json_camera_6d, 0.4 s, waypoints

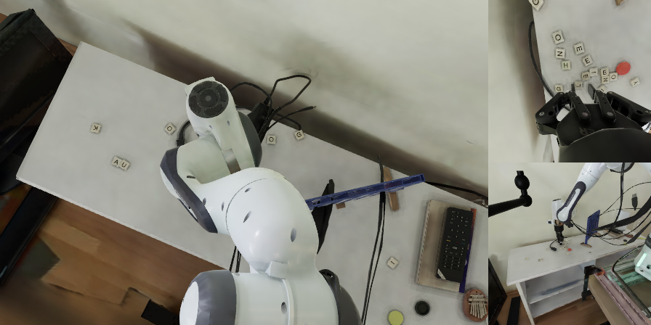R -57 -52 1262, 0 15 99, -38 91 -14, 37. Camera 1266, 0 -14 -99
{"arm": {"position": [-0.057, -0.052, 1.262], "rotation": [0.923, 0.379, -0.060, -0.384, 0.913, -0.138], "gripper": 0.037}}

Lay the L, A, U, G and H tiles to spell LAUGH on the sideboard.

{"arm": {"position": [-0.058, -0.055, 1.270], "rotation": [0.922, 0.383, -0.058, -0.387, 0.913, -0.128], "gripper": 0.038}}
